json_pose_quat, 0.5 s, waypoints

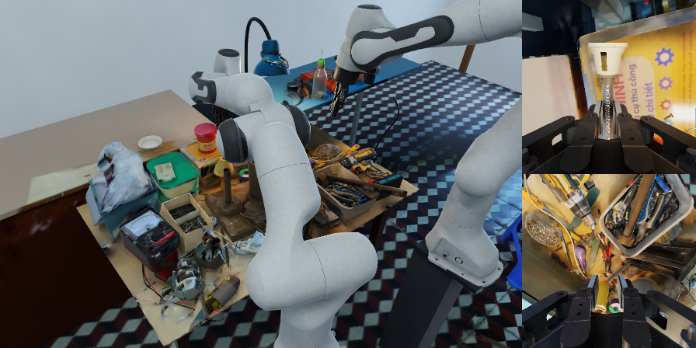R 460 -200 318, 12 12 -99, -71 70 0, 23. L 799 50 166, 25 3 -97, -97 7 -25, 12. Camera -318 644 931, 64 -45 -62, -57 -82 0
{"right": {"position": [0.460, -0.200, 0.318], "rotation": [0.080, -0.383, 0.920, 0.033], "gripper": 0.023}, "left": {"position": [0.799, 0.050, 0.166], "rotation": [0.102, -0.679, 0.723, -0.077], "gripper": 0.012}}

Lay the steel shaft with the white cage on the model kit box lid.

{"right": {"rotation": [0.079, -0.384, 0.919, 0.033]}, "left": {"position": [0.806, 0.048, 0.152], "rotation": [0.092, -0.687, 0.715, -0.093], "gripper": 0.000}}
